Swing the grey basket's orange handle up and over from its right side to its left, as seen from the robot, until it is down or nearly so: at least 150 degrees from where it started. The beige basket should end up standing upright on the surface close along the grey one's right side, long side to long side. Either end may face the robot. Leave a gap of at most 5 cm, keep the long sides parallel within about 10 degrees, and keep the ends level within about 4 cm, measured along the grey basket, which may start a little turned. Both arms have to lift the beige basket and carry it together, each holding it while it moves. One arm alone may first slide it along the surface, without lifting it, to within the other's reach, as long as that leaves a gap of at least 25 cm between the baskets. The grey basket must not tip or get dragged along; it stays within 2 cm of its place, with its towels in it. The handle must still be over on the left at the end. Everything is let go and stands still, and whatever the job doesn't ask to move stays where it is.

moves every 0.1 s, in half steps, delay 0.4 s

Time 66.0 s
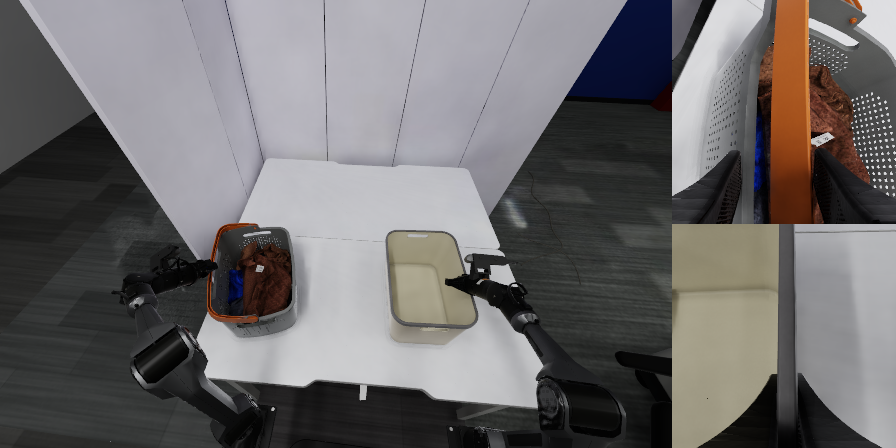C549 R603698361499578563600506494005 L397689368532568566583446514042

L491474489501500506524
L483450478499500512524
L486430467498498520512
L492418465497498527500
L514422468496500531500
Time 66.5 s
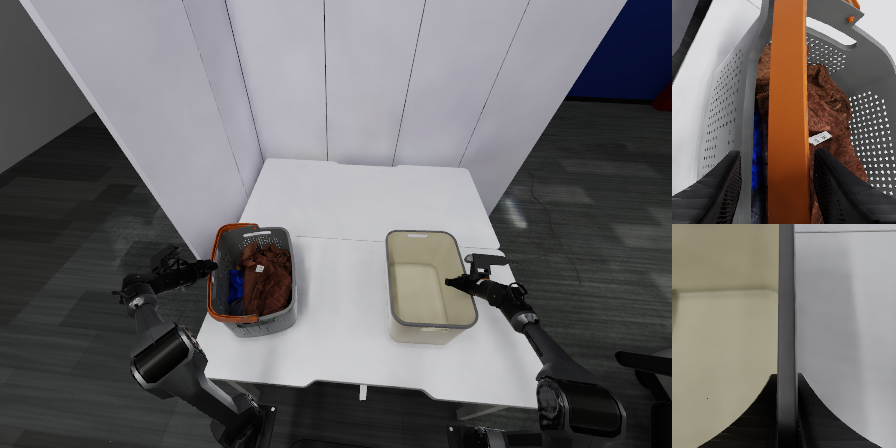C549 R603698361499578563600506494005 L398688368533567566583446514048

L533430474494500535500
L559456485495502527500
L574478495498504518500
L581496500501502512500
L579504503501500510500
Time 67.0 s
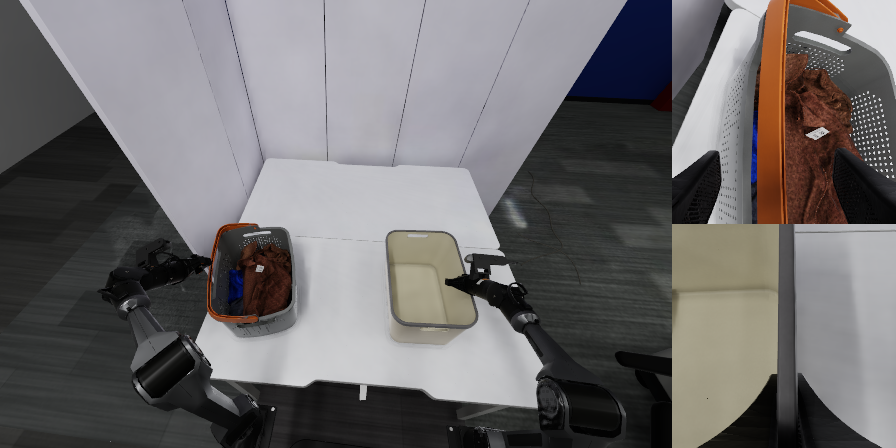C549 R603698361499578563600506494005 L396675362523572566589458515065

L579502505503500510500
L577500505505500509500
L577498505505500509500
L577498505505500509500
L577498507505500509500
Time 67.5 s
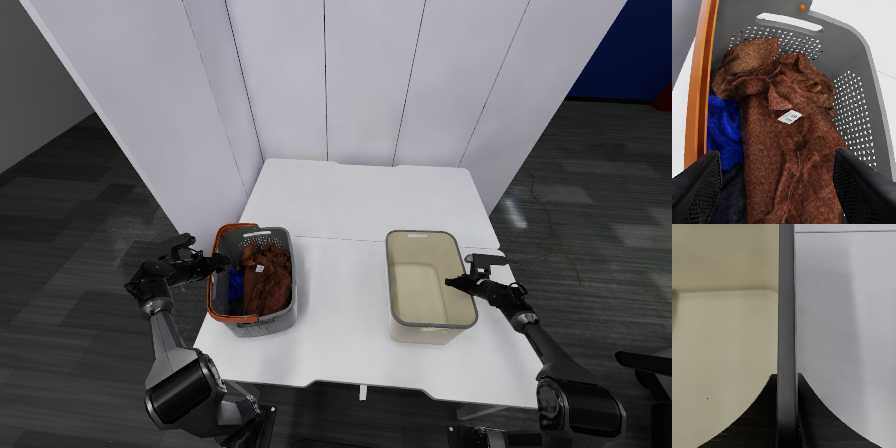C549 R603698361499578563600506494005 L411672361519575564593466512065

L577498507505500509500
L577498507507500509500
L577498505507500509500
L577496507507500509500
L577496507507500509500
